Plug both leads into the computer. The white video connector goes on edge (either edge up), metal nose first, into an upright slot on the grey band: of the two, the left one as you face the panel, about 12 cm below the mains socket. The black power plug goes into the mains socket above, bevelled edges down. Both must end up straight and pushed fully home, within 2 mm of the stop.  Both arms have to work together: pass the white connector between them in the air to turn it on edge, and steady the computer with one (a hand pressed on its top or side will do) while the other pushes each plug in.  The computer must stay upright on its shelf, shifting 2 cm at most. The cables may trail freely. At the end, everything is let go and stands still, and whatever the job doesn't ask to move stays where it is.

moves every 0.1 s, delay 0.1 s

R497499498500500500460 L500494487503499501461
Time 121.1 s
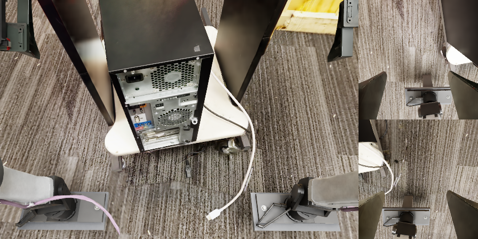C564 R587604338500587549600499501087 L410603341501588548600501496087

R493498495501499500460 L501488474505498502461
R487496490502499499475 L508478453510498503478
R481493485503498499500 L514470437515499505500
R476488479506498498500 L525474430517505504500
R474487476507499498500 L532481432517510504500
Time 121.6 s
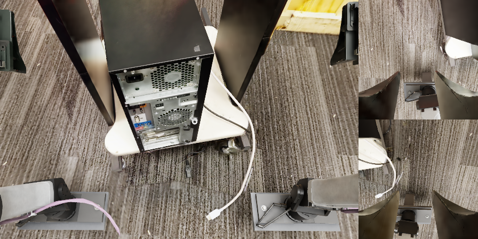C564 R581604335498587549600499505045 L415597323499581559600505494048

R474488474507499498500 L535492445513516501500
R476489475507500499500 L534499457510519500500
R480492476506500499500 L532503469507521499500
R482493478506500500500 L530506478504520498500
R484494478506500500500 L530505484503519498500
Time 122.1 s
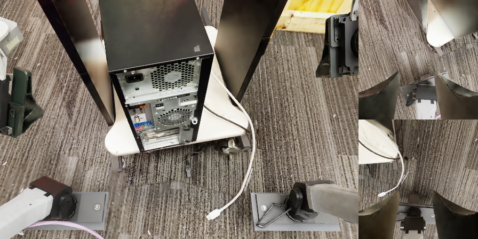C564 R570600327496583555599497511045 L431596304522572566592508461048

R485494478506499501500 L534504487504520497500
R485493478507498501500 L542507487504520496500
R484493477507498502500 L548510487503519496500
R485493477508497503500 L554516485502516497500
R486493477508497504500 L558521484502513499500
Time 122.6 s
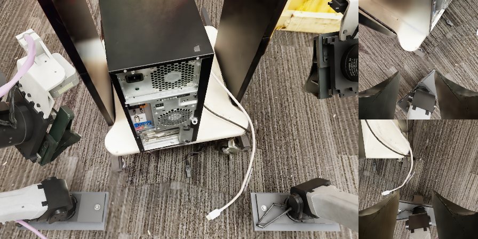C564 R560599316489579561598498521045 L453601296550569551566507426048

R488493479508497504500 L560530483502508501500
R488493482507496504500 L558535484502505502500
R490493486507497504500 L554539485503502502500
R491493488507497505500 L551542485503501501500
R491494490506496505500 L548546485504500501500
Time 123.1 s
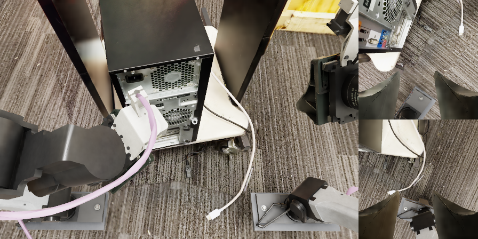C564 R554596307477572565595501532045 L480618287555572544553511416048

R491493492507496505500 L546547486504499501500
R490492493507495505500 L543551486504499501500
R489492493507495505500 L542553486504499500500
R488492495507495506500 L538556486504499500500
R488492496507495506500 L535557486504499499500
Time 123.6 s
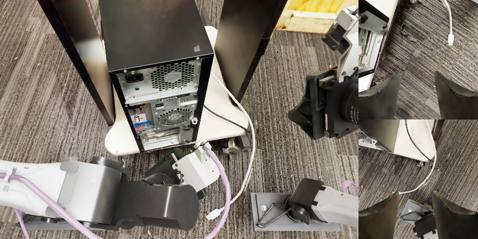C564 R548595303464567565589504544045 L501641279556570544551513415048

R488493496507495506500 L531560486503500499500
R486494496507494506500 L529562487502500498500
R485495496508494507500 L526564487501500498500
R484495496508495507500 L523567487501500498500
R483496496508495508500 L520568487500500498500
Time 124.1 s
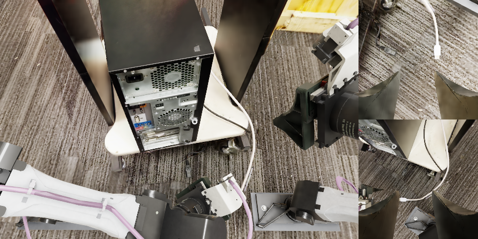C564 R539594300451559564582507557045 L516668272560567543549511413048

R482496497508495508500 L517570488499500498500
R480497495509495508500 L513571489498500497500
R478497493509494509500 L510573489496500497500
R478497493509495508500 L503566490496501498500
R481497493508496508500 L500558491496501499500
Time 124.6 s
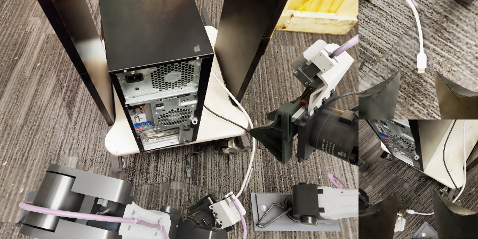C564 R529595296437547562573509568045 L523695269565565540549505413048

R485497494507497507500 L498542493
R490497496506499506500 L499531494
R497495500505501504500 L501515495
R501495503504502503500 L504506495
R503494504503502502500 L506499495499500497500
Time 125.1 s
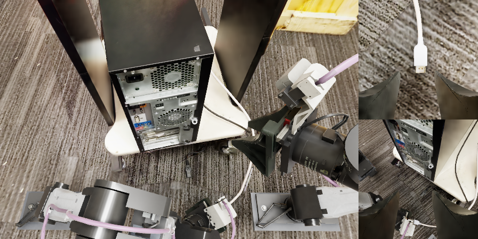C564 R522595293431539560568509573045 L521711268564566538548504413048

R503494503502502502500 L506499495
R503494502 L505499495
R503494502 L504500496
R502495502 L504500497
R502496502 L504499498
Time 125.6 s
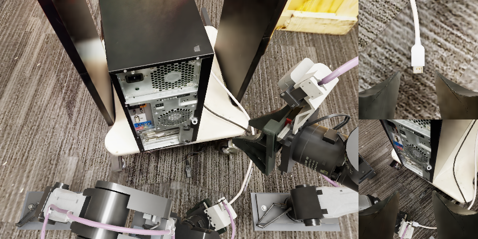C564 R522595293431538562569509572045 L521711267565566538548503412048

R501497501 L504498499
R500497500 L504498499
L504498500
L504498500
L502498500
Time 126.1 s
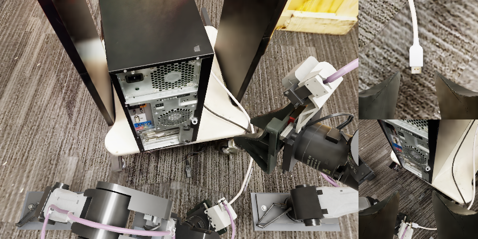C564 R523594294431537563570509571045 L522711267566565538548502412048

hold
hold
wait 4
L504507504
L508515508
L508520511
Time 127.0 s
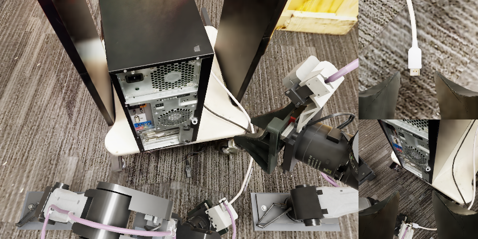C564 R523594294431537562569509571045 L524712266567564538549501413048

L505522512
L503517511
L503513508
L502507505
L501504505
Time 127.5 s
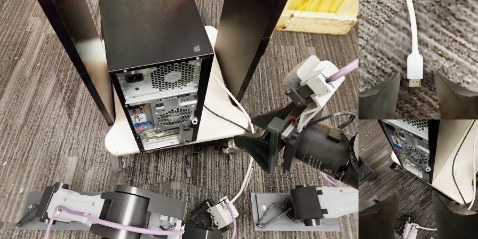C564 R523594294431537562569509571045 L525718268566564538549501413048

L501502505
L501502505
L500502505
L500503505
L500503504
L499502502
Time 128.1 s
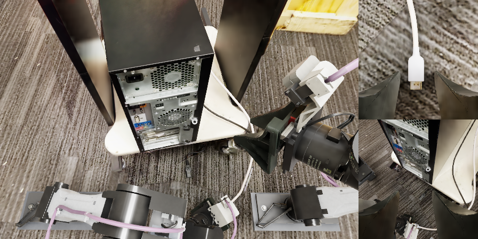C564 R522594294431537562569509571045 L526719270566565538549501413048

hold
hold
hold
L499501500499500501460
L499501500500500501460
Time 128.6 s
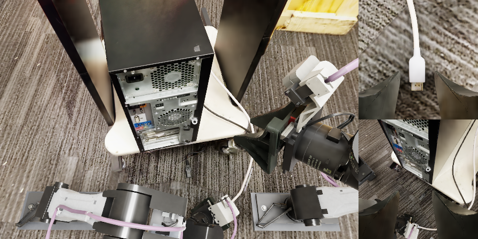C564 R522594294431537562569509571045 L526719269566565537548501412031

L499501500500499501470
L499501500500499500479
L499500500500499500479
L498501500500499500479
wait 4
R499501500 L499486501501500500490
R497501500500499499500 L499472502502501501490
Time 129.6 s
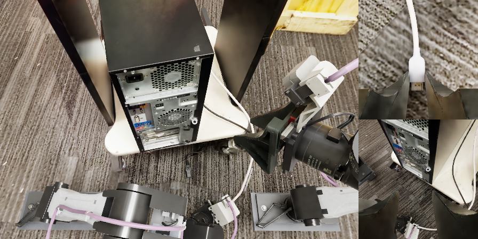C564 R522594294431537562569509571045 L526719270566565537548501412021

R494502499 L498447506508507500490
R492503499500498498500 L502424509513512497490
R492503499 L504414514519517496490
R493504499500498498500 L502416519523519496490
R493504499 L494425524527520498490
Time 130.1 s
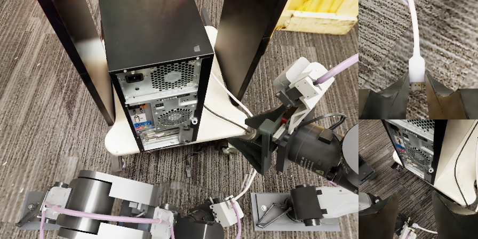C564 R520594293430537561568508573045 L524699271570562537538511408021

R493504499500498498500 L489430527529520499490
R492505499500498497500 L489429527530521498490
R492505499500498497500 L491427526529521497490
R492505500 L491427525529522496490
R493504500500498499500 L489430523530522495490
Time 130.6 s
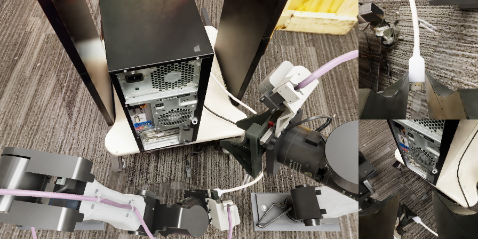C564 R516595292430539559566506575045 L520671281581546535515542411021

R494504500 L487435520530522495490
R495506501500499497500 L487438517531521495490
R495509502500499496500 L488440514531521494490
R494509502500499497500 L488442512531521494490
R495507502 L487444509532521494490
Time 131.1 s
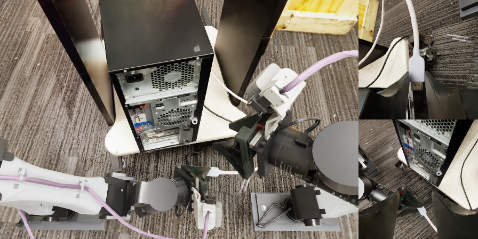C564 R513596291428539557564506576045 L515649289591529529500570428021

R495508502500499498500 L486445506532520493490
R495511502500499497500 L485448503532520493490
R495514502500499496500 L484450500532520493490
R496517502500500496500 L484451497533520492490
R496521503500500496500 L483451493533520491490
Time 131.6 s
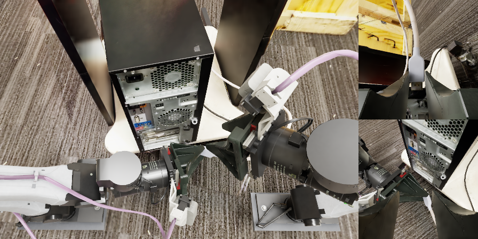C564 R510595291426538556562507578045 L509629295597512519497590457021

R498524503500500495500 L485457490531518492490
R499525503500500495500 L486462487528516493490
R501523503500500496500 L489471486523514494490
R502520504500501496500 L491476487518512495490
R503517504500501496500 L494484488513509496490
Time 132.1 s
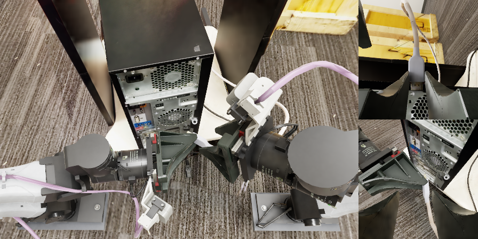C564 R508600291426539555562505579045 L504618295600502509499598482021

R503514504500501497500 L496489489509507496490
R504513504500501497500 L497490491506506496490
R504513504500501497500 L496491492505505496490
R503513504500501497500 L496491493505504496490
R503513504500501497500 L496491493505504496490
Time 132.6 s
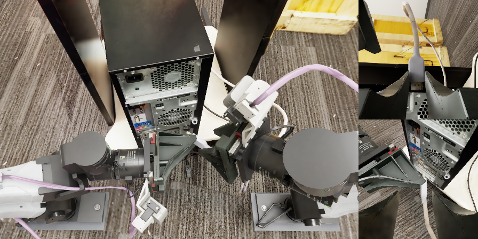C564 R508602291427540555562504578045 L504617294600502504499599488021

R503509503 L497492495504503497490
R502504501 L498494496502502498490
R502501501 L499497498
hold
hold
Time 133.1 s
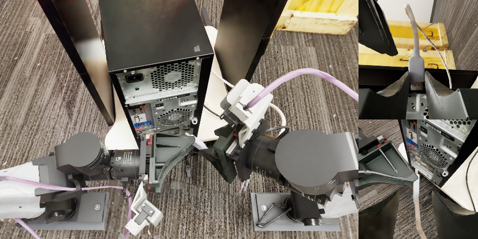C564 R508604292428542556562503578045 L503615292600499501501600492021

hold
hold
hold
R497508501499501500482
R494516503499502500482
R494521503498502499490
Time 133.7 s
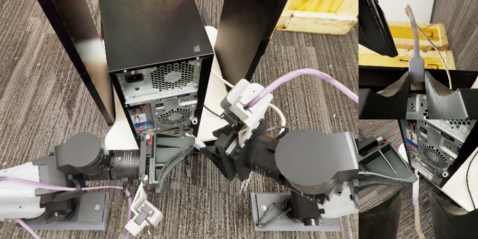C564 R508605292428541556563504578033 L503615292600499501501600492021

R494522503498502499500
R495516502
R496512501
R497507501
R498505501
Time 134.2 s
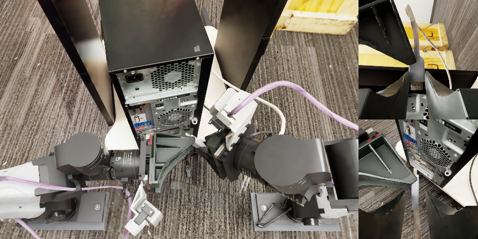C564 R506612293429542557564503577028 L503615292600499501501600492021

R499504500
R499502499
hold
hold
hold
R499500499498500500472
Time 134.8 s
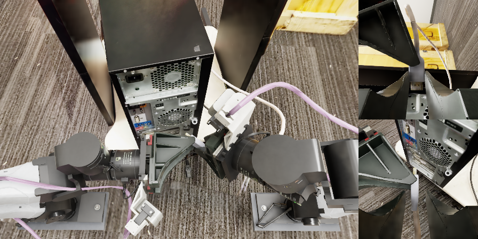C564 R506613293430543557564503577028 L503615292600499501501600492021

R499500500499500500472
R499500500499500500488
R500499500499501500491
R500499500500500500491
R500498500500500500491
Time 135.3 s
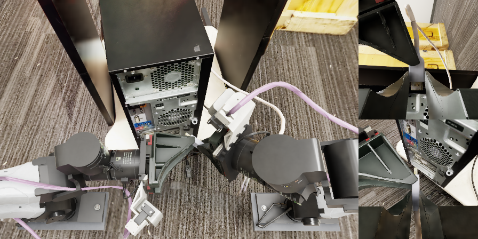C564 R505613293429543556564505577010 L503615292600499501501600492021

hold
hold
R501498500
R501498500
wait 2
L500500500500500500514
L500500500500500500513
L500500500500500500512
R498497501 L501502500
R499497501 L501502500
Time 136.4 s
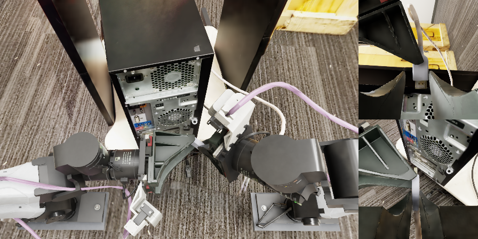C564 R506614293430544556564505577009 L503614292600498501502600492034

R499497501 L501502500
R499497501 L501502500
R499497501 L501502500
R499496501500501501491 L490502502
R499496502 L479502504
R497491503500507500491 L461501509503499501500
R495489504499511500491 L451504511505499502500
R487489504499518499491 L448501509508499502500
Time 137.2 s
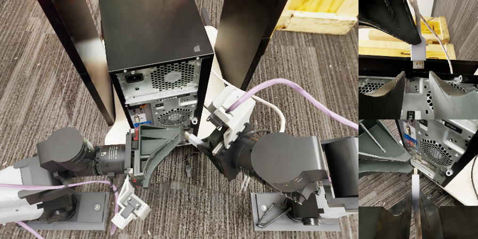C564 R505610294432544559567505574009 L491614298600500509501600493034

R480495502499522498491 L450496503511501502500
R472500502500526499491 L455490496512502502500
R469504502501528500491 L459483489513502501500
R469502504503528504491 L465476486515501500500
R468499504505528507491 L468471486517499500500
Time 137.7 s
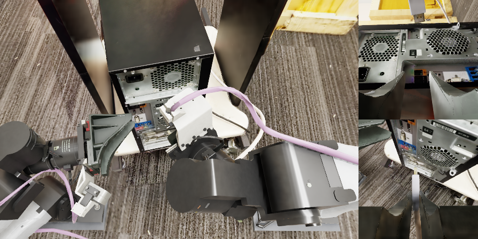C564 R492613294455551573584496554009 L469612304597501523498600504034

R465504509508527508491 L475484498518497502500
R459509512510527509491 L480496509518496504500
R464512518510522508491 L494504514514502505500
R470511522509517509491 L504513518508507505500
R484502522508511507491 L510514516501509504500
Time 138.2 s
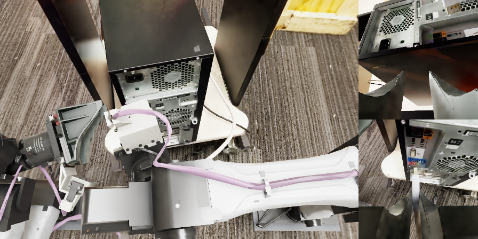C564 R476620297477545586596495528009 L460607310595498531494596527034

R492495523507507505491 L510512511498508502500
R499494515506504502491 L508507503499506501500
R503497509505502499491 L506507499498505501500
R504499504504502498491 L504507498498504500500
R505499504504502498491 L504506498498503500500
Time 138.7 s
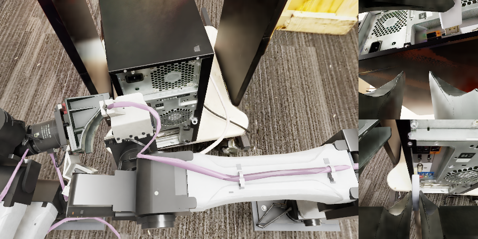C564 R473619302478541588597502523009 L462608313596499527493596527034

R505499504504502498491 L503507498497503500500
R505499504504502498491 L503508499496502500500
R504500503503501498491 L502508500497502500500
R503501502502501498491 L502506500
R503502501 L501503500
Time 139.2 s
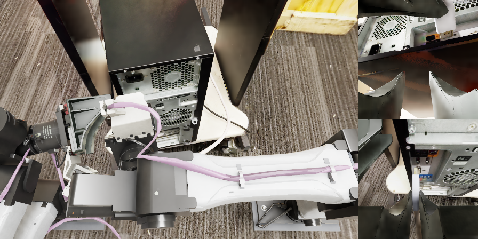C564 R474618303479539590597501522009 L463610313597500525493596526034

R502503500
R500503500
R500503500
R500504499
R500503499
R500504500
R500503500
R500503499
R500502499
R500502500
hold
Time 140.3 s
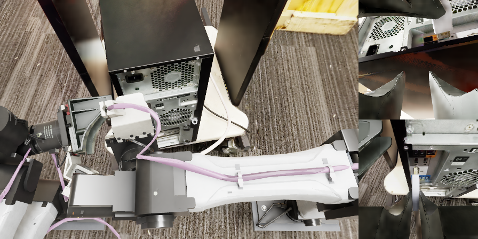C564 R474619303480538590598499522009 L463610313597500525494597525034

hold
hold
hold
L502500500
L504500501
R500499501 L505500502
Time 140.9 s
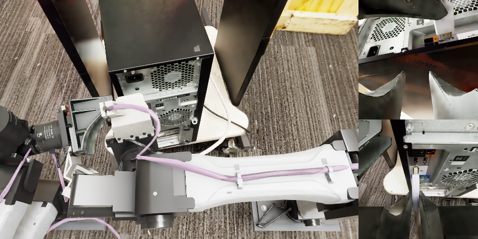C564 R474619303480538590598499522009 L463610312597500523494596526034

R500498503500501502491 L504501505
R501498505 L503501507499496500500
R501497506 L502501507499496500500
R501496507500501502491 L500500507500496500500
R500495506 L500500507500496500500
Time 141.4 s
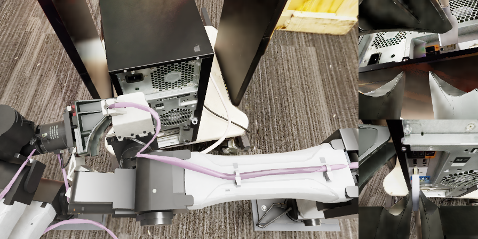C564 R474620304481538590598500521010 L466610312598500521495596526034

R501495506 L500500507500496500500
R501495505 L500500506500496500500
R501495505 L500500506500496500500
R501494504 L500500507500496500500
R501494503 L501500507500496501500
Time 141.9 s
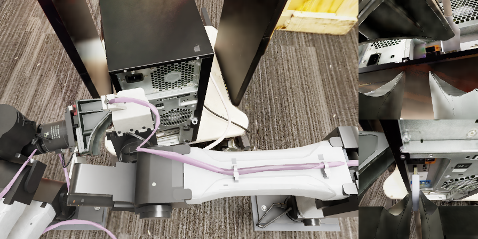C564 R474620307482538591598500520010 L467610312598500521495597525034

R500494503 L502501507500496501500
R500493502 L501500507500496501500
R500493503 L501500507500497501500
R500493503 L500500507500497501500
R500492503 L500500507500497501500
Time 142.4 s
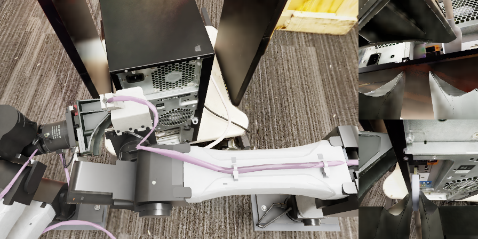C564 R473620307481538590598500521010 L467610312598500522495597525034

R500492503 L500500507500497501500
R500492503 L500500507500497501500
R500492503 L500500507500497501500
R500492503 L500500507500497501500
R500492503 L500500507500497501500
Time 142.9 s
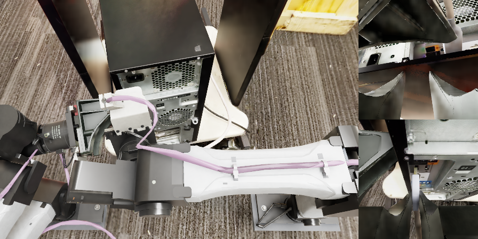C564 R473620307481539590598498521010 L467610312598500522495597525034

R500492503500501503490 L500500507500497501500
R500492503500501503490 L500500507500497501500
R500492502500501503490 L500500507500497501500
R500493502501501503490 L500500507500497501500
R500493502501502503490 L500500507500497501500
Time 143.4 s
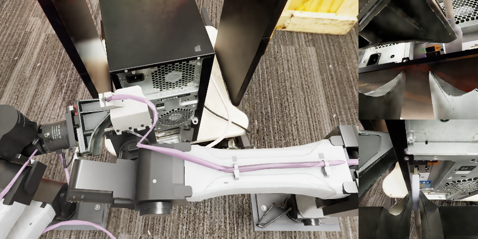C564 R473620307481539590598499522010 L467610312598500522495597525034

R500493502501502503490 L500500507500497501500
R501491501501501503490 L500500507500497501500
R502491499502501503490 L500500507500497501500
R502491499502501503491 L500500507500497501500
R502492500502501503490 L500500507500497501500
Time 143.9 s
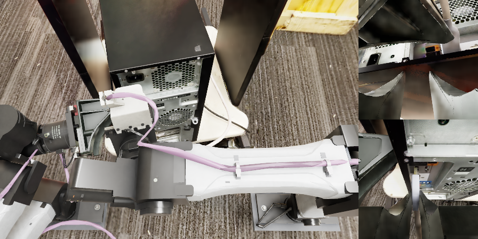C564 R473619307480539590598500521010 L467610312598500522495597525034

R502494501 L500500507500497501500
R501496500 L500500507500497501500
R501496498 L500500507500497501500
R501496498 L500500507500497501500
R501496498 L500500507500497501500
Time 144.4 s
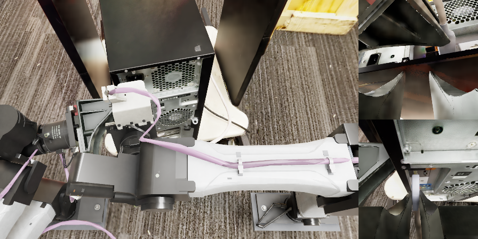C564 R473619308481539590598501520010 L467610312598500522495597525034

R501496498 L500500507500497501500
R501496498 L500500507500497501500
R501496498 L500500507500497501500
R501496498 L500500507500497501500
R501496498 L500500507500497501500
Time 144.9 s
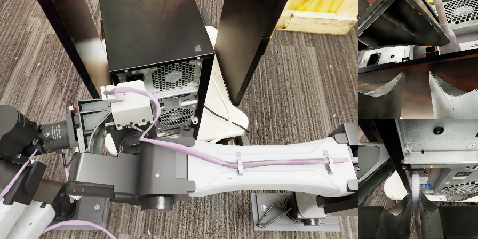C564 R473619308481539590598501521010 L467610312598500522495597525034

R501496498 L500500507500497501500
R501497498 L500500507500497501500
R501497498 L500500507500497501500
R502497499 L500500507500497501500
R502497500 L500500507500497501500
R502497500 L500500507500497501500
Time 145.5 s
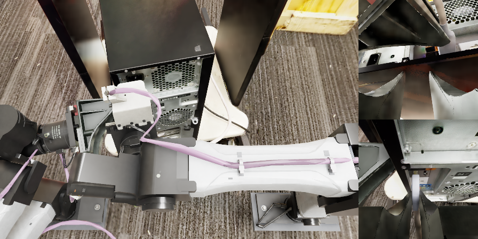C564 R473619308480539590598501521010 L467610312598500522495597525034

R502497500 L500500507500497501500
R502497500 L500500507500497501500
R502498500 L501500507500497501500
R501500500 L502500507500497501500
R501500502 L502500507500497501500
R500500504 L501500507500497501500
R499500507 L501500507500497501500
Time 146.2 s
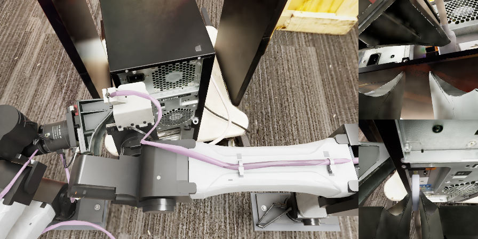C564 R474619308481538591598501520010 L467610312598500522495597525034

R498500509 L501500507500497501500
R497500511 L501500507500497501500
R496499513 L501500507500497501500
R496499513 L501500507500497501500
R497499512 L501500507500497501500
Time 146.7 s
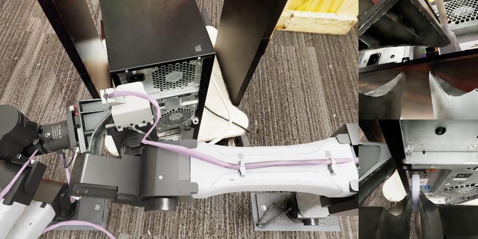C564 R474619309480537591598499522009 L467610312598500522495597525034

R497499510 L501500507500497501500
R497500507499501503491 L501500507500497501500
R497500504499501503491 L501500507500497501500
R498500501499501503491 L501500507500497501500
R498500499 L501500508500497501500
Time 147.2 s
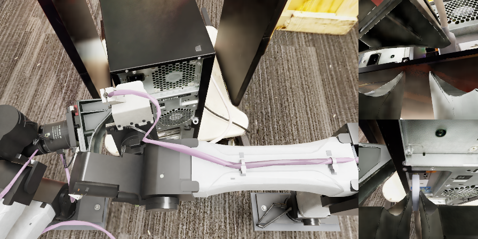C564 R474619309480537591597499522009 L467610312598500522495597525034

R498499499 L501500507500497501500
R498499500 L501500507500497501500
R498499501 L501500507500497501500
R498499501 L501500507500497501500
R498499501 L501500507500497501500
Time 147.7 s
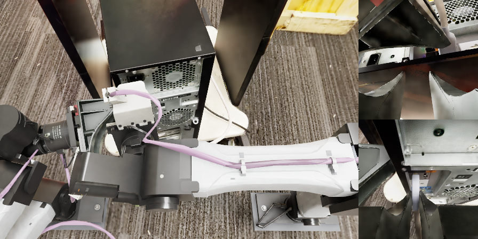C564 R474619309480537591598501521009 L467610312598500522495597525034

R498499501 L501500507500497501500
R498499501 L500500507500497501500
R498499500 L500500507500497501500
R498499500 L501500507500497501500
R497499500 L501500507500497501500
R497499500 L501500507500497501500
R497499499 L500500507500497501500
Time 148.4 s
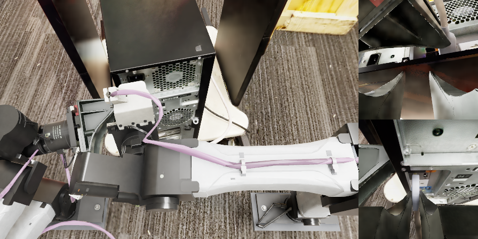C564 R474619309480537591598501521010 L467610312598500522495597525034

R497499499 L500500507500497501500
R497499500 L500500507500497501500
R498499500 L500500507500497501500
R498499500 L500500507500497501500
R498499499500500501535 L499500507500497501500
